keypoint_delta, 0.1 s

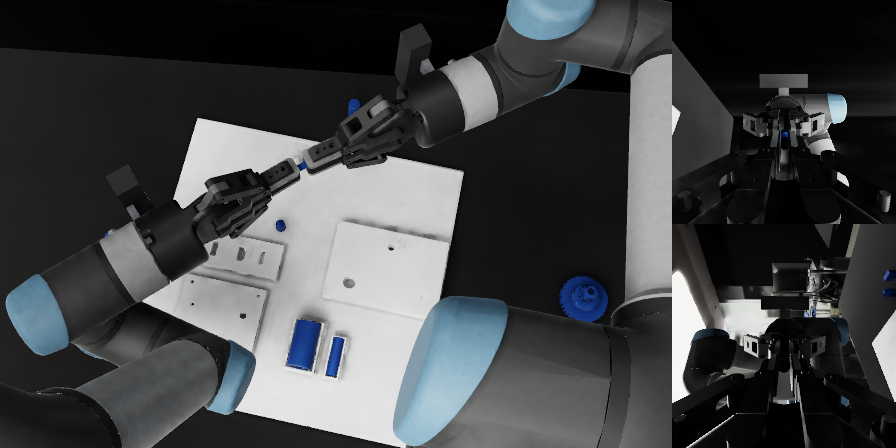R -15 813 355, -90 0 -43, 0 100 0, 11. L -59 813 332, 85 0 53, 0 -100 0, 7. Camera 1069, 0 95 32, 100 0 0

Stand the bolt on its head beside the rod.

R500500500500485500500515500 L500500500500506500500492500
